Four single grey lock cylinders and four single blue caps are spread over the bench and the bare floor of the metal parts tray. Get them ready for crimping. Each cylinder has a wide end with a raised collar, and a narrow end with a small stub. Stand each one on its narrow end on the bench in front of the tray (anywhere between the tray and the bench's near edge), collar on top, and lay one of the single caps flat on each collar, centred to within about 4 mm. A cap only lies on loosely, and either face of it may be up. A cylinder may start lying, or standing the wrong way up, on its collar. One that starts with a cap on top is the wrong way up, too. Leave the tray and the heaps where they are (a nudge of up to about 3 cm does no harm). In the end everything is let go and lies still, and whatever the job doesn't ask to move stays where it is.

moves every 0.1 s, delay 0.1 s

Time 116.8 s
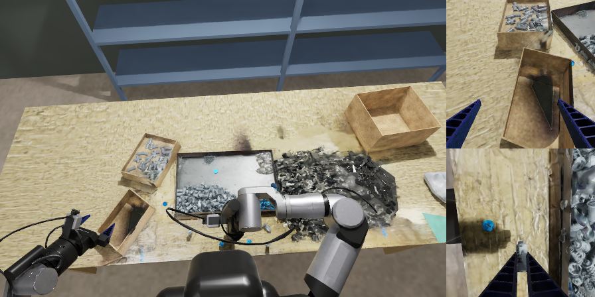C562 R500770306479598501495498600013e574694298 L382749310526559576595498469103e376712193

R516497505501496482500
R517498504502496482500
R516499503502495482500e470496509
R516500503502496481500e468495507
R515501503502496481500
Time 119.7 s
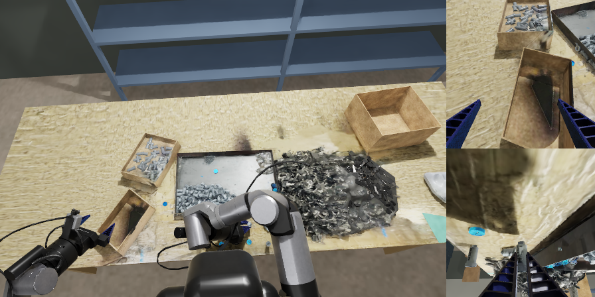C562 R519776309559579516474500597013e528688300 L382749310526559576595498469103e376712193

R500506499500501501500
R500506499
R500503500
R500503500
R500504500
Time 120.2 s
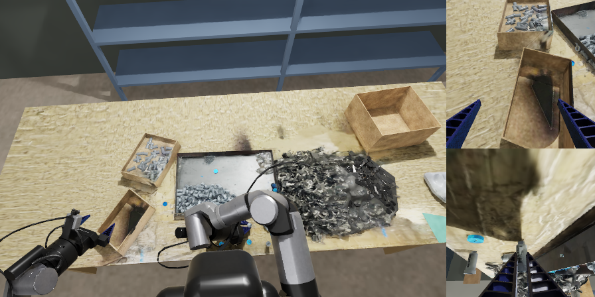C562 R519778309558580515475500597013e528689301 L382749310526559576595498469103e376712193

R500503499500500500517
R500501500500500500517
R500500500500500500511
hold
hold
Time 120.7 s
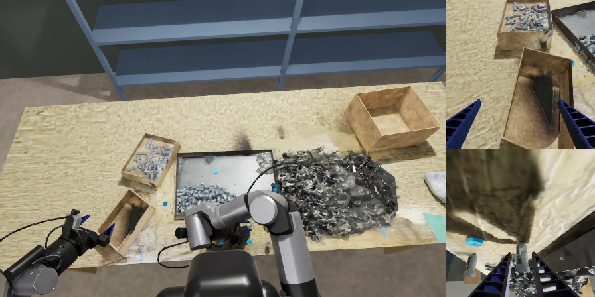C562 R519779309558580515475499597029e527689301 L382749310526559576595498469103e376712193

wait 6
R497491499
R494482498
R491473499
R489469499
R495478500502506504500
